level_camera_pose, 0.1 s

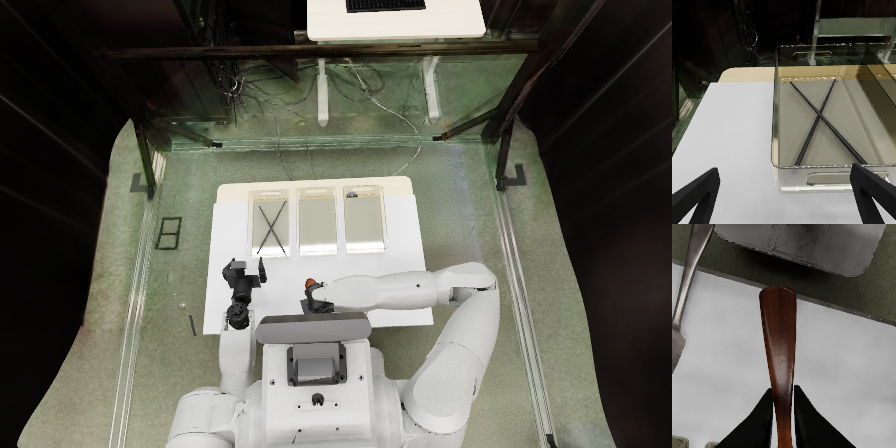R -45 1227 195, 0 100 -1, -95 0 -31, 14. L -294 1217 361, -4 35 93, 100 1 4, 89. Camera 1333, 1 93 38, 100 -1 0
R489807299500600499405500469014 L427804340496535593600501504089

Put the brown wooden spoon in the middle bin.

R488805300499600500405499469000
